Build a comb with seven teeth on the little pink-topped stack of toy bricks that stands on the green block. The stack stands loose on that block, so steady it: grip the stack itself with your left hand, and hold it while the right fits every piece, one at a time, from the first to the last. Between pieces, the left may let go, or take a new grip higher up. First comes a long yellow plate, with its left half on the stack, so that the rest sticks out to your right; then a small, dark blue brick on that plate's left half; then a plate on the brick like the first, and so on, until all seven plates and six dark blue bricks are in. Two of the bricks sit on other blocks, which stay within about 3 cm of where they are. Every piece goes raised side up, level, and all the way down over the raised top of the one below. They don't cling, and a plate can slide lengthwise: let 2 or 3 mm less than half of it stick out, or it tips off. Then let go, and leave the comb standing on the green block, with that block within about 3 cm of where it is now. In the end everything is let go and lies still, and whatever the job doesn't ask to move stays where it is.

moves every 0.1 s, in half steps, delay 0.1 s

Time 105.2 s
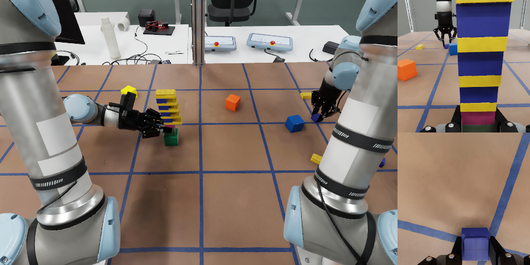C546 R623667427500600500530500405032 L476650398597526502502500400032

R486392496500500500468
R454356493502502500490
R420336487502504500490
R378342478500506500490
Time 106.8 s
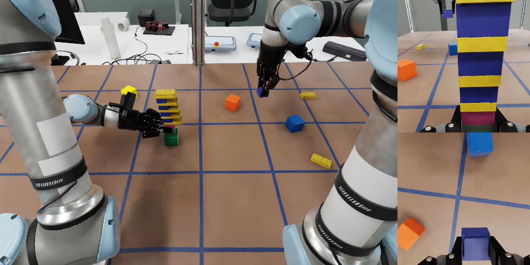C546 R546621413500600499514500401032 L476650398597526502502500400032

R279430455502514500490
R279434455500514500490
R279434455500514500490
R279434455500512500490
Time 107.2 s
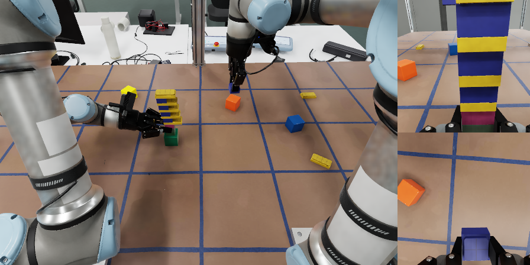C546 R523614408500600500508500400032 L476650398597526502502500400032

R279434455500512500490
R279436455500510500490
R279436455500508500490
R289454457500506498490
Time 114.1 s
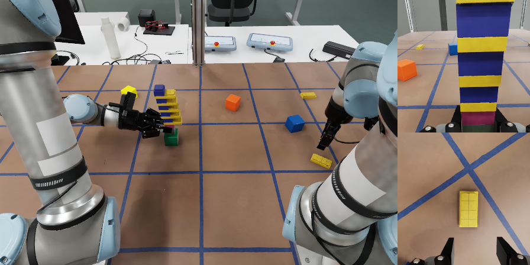C546 R604651375500600500444500417050 L476650398597526502502500400032

R520542494
R510522498
R504510498
R502506500
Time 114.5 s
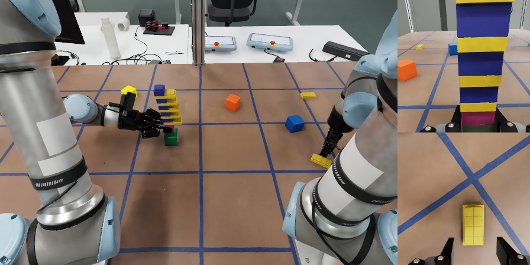C546 R606656374500600499444500417050 L476650398597526502502500400032

hold
hold
hold
hold
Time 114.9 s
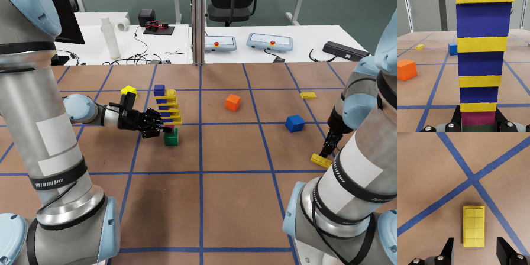C546 R607657374500600500443500417050 L476650398597526502502500400032

hold
R498512500
R498526500
R498548498
R498566498
R500566498
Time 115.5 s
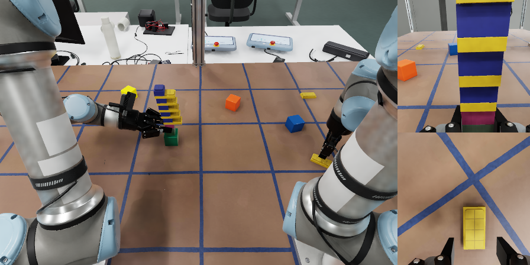C546 R607660374500600500444500417050 L476650398597526502502500400032

R500560498
R500542498
R500526498
R500514498502500500460
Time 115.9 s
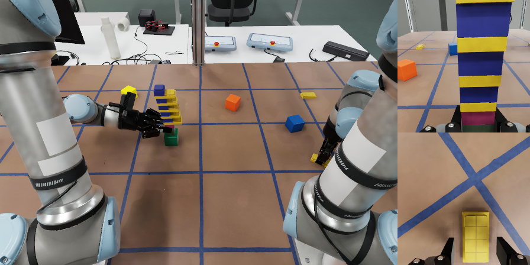C546 R606667374500600500444500417050 L476650398597526502502500400032

R500506500502500500460
R500502500502500500460
hold
R500484500500500500466
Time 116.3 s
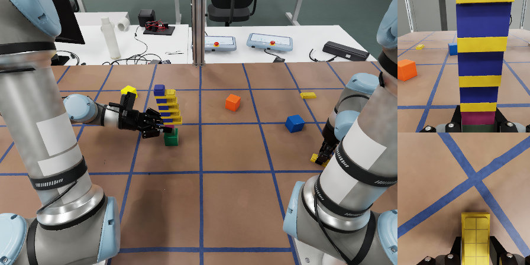C546 R606668374500600500444500417031 L476650398597526502502500400032

R500470500500500500469
R494428500498498500469
R488390504500496500469
R458356509500492500490
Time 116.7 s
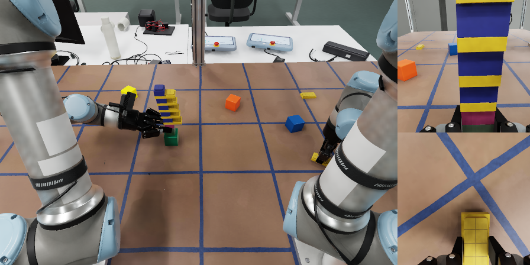C546 R606663374500600500444500417031 L476650398597526502502500400032

R428332513500488500490
R388332519500484500490
R358338524500480500490
R330356528500476500490
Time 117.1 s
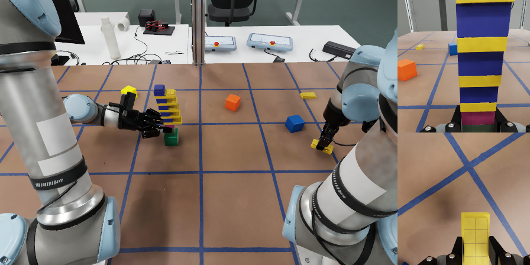C546 R597645376499600500448500414031 L476650398597526502502500400032

R312372530500474500490
R300386531500470498490
R294394533500470498490
R290402533500468498490
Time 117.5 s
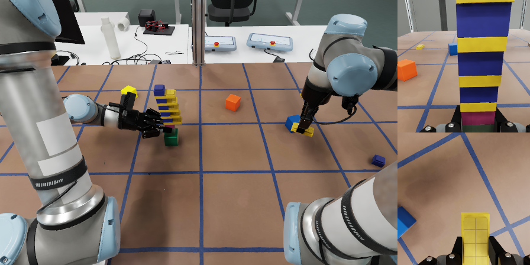C546 R575630380500600500458500409031 L476650398597526502502500400032

R288406533500466500490
R286408533500466500490
R286408533500464500490
R286408533500466500490
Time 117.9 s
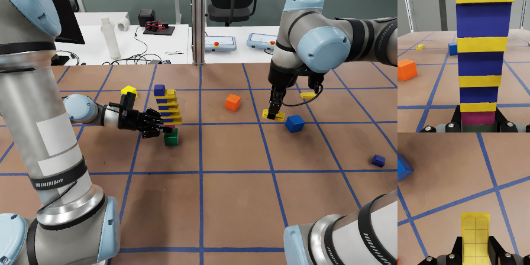C546 R550620385500600500471500404031 L476650398597526502502500400032

R286408533500466500490
R284410533500468500490
R284410531500468500490
R282416531500470500490
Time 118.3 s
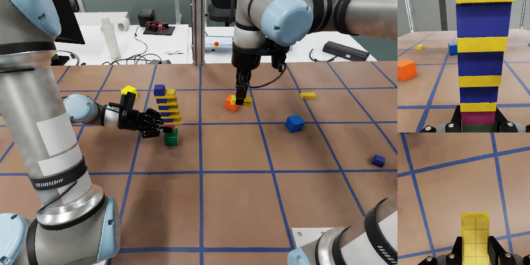C546 R524609389500600500485500401031 L476650398597526502502500400032

R282420531500472500490
R280432533500476498490
R278442533500478498490
R288462531500484498490
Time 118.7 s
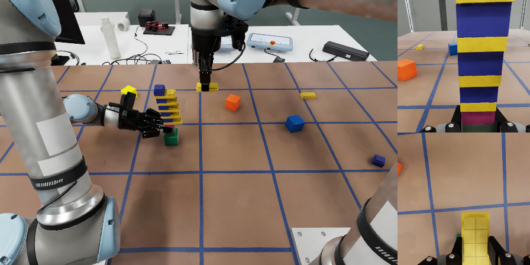C546 R498601394500600500496500400031 L476650398597526502502500400032

R300480529500488500490
R344502522500492500490
R386516513
R430516507
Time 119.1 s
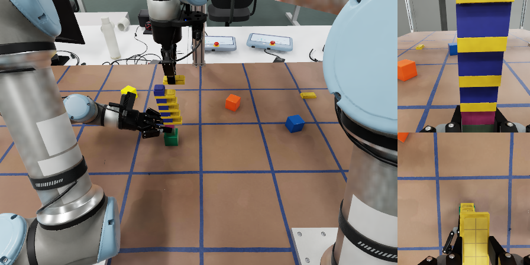C546 R476600398500600500501500400031 L476650398597526502502500400032

R460512503
R480504500
R490498498
R496494498
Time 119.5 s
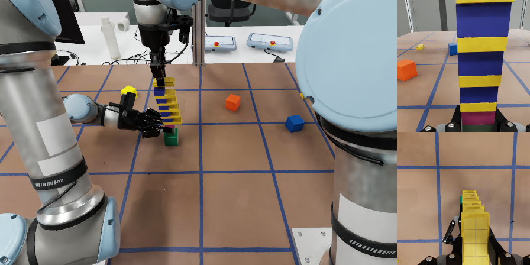C546 R471602398500600500502500400031 L476650398597526502502500400032

R498494496
R498494496
R500494496
R500496498
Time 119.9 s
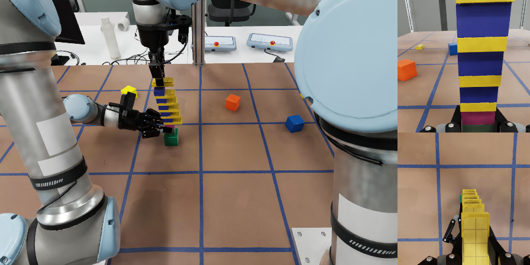C546 R471602398500600500502500400031 L476650398597526502502500400032

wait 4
R500506500
R500512500
R500516500
R500520500
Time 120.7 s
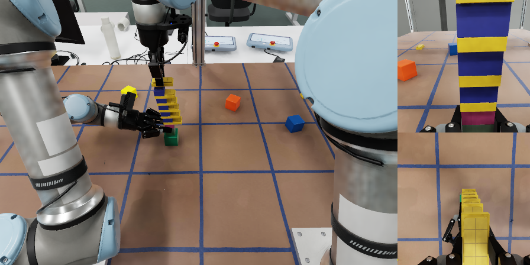C546 R471602398500600500502500400031 L476650398597526502502500400032

R500518500
R500516500
R500516500
R500516500
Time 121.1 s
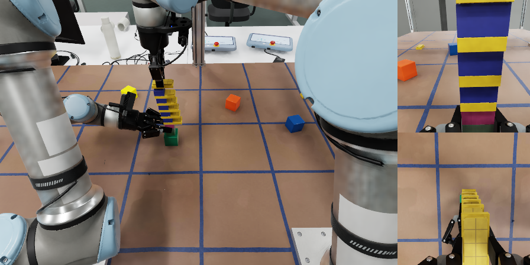C546 R471603398500600500502500400031 L476650398597526502502500400032

R500516500
R500518500
R500516500
R500512500
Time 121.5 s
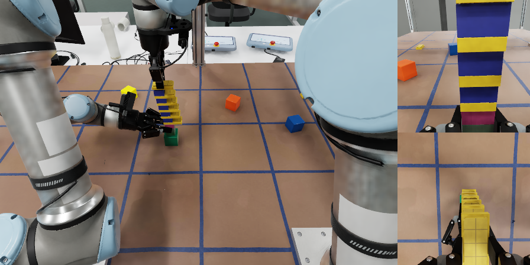C546 R471604398500600500502500400031 L476650398597526502502500400032

R500510500
R500508500
R500508500
R500506500
